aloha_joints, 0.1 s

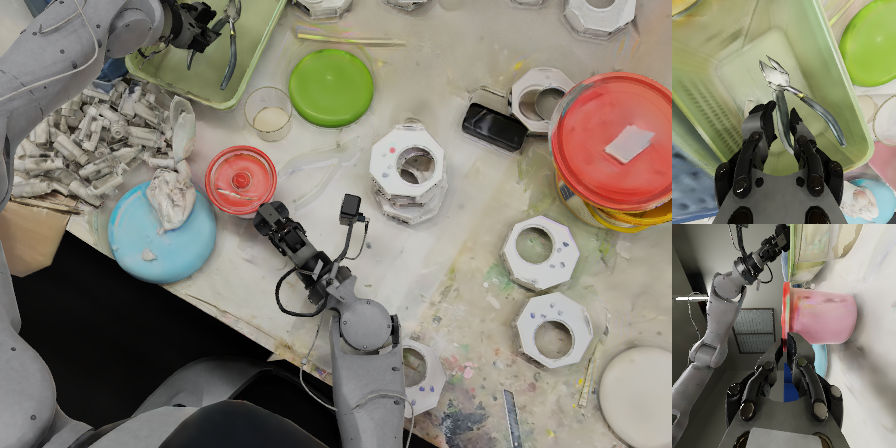R joints -69 -101 54 -52 -3 -20 38, 353 246 102, 24 97 -1, 0 -1 -100, 5. L joints 21 -34 -4 -48 8 -22 -30, 546 510 91, 50 -13 -86, -25 -97 0, 16. Camera 236 20 1167, 15 11 -98, 59 -81 0
[0.362, -0.587, -0.067, -0.846, 0.146, -0.391, -0.519, 0.13, -1.200, -1.760, 0.946, -0.914, -0.044, -0.347, 0.667, 0.04]

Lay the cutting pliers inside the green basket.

[0.408, -0.662, -0.051, -0.735, 0.158, -0.423, -0.464, 0.00, -1.193, -1.765, 0.946, -0.891, -0.044, -0.361, 0.668, 0.00]
